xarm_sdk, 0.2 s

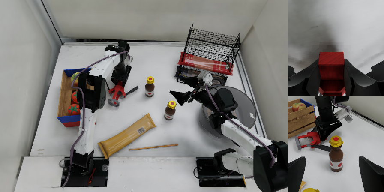R 303 -107 230, 60 80 9, 80 -60 -1, 80. L 435 168 33, 9 -3 -100, -27 -96 1, 32. Camera -155 46 951, 49 -1 -87, 0 -100 1
right.set_servo_cartesian([303.1, -106.6, 230.0, -4.1, -84.6, -122.7])
right.set_gripper_position(772)
left.set_servo_cartesian([435.2, 168.3, 33.2, 179.6, -5.4, -15.5])
left.set_gripper_position(311)

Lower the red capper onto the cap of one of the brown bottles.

right.set_servo_cartesian([303.1, -106.6, 230.0, -3.7, -84.6, -123.2])
right.set_gripper_position(774)
left.set_servo_cartesian([434.1, 169.3, 50.0, 180.0, -4.9, -15.5])
left.set_gripper_position(0)
